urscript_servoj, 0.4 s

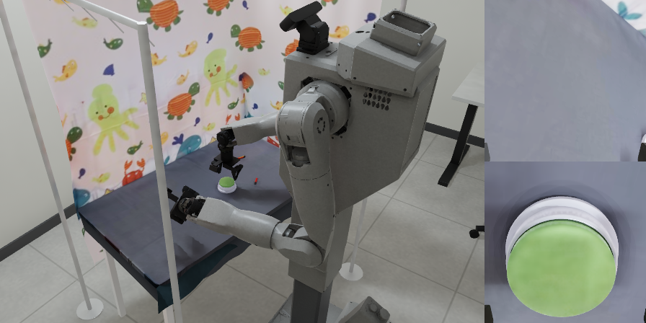R joints -34 -33 59 74 31 -34 69, 565 -180 69, 0 -1 -100, 100 -1 0, 89. L joints -14 -1 6 -101 29 41 11, 528 181 158, 77 -39 -51, -1 -81 59, 89. Torso joints -135. Base. Camera -484 1162 1309, 48 -67 -56, -81 -58 0
servoj([-0.5882, -0.5749, 1.0368, 1.2894, 0.5477, -0.5868, 1.2087]) # right
rq_move(1) # right
servoj([-0.2456, -0.0192, 0.1110, -1.7693, 0.5127, 0.7159, 0.1842]) # left
rq_move(2) # left
set_torso([-0.135])
set_base([0.000, 0.000, 0.0000])

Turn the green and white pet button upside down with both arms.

servoj([-0.5743, -0.5487, 1.0376, 1.2404, 0.5473, -0.5620, 1.1750]) # right
set_base([0.000, 0.000, -0.0005])
